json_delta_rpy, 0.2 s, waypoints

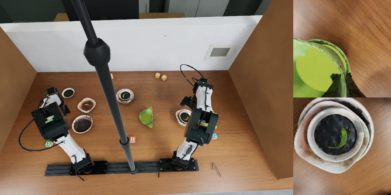R 282 -352 144, 0 0 -100, -63 -77 0, 100. L 302 470 65, 0 33 -94, 63 -73 -26, 6. Camera -175 -49 995, 55 -4 -83, -4 -100 2

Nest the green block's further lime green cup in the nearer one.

{"right": {"position": {"x": 0.2, "y": -0.1, "z": 0.1}, "rotation": {"roll": 0.0, "pitch": -0.1, "yaw": 0.0}, "grip": 1.00}, "left": {"position": {"x": 0.8, "y": -0.9, "z": -0.6}, "rotation": {"roll": -0.5, "pitch": -0.4, "yaw": 0.0}, "grip": 0.24}}
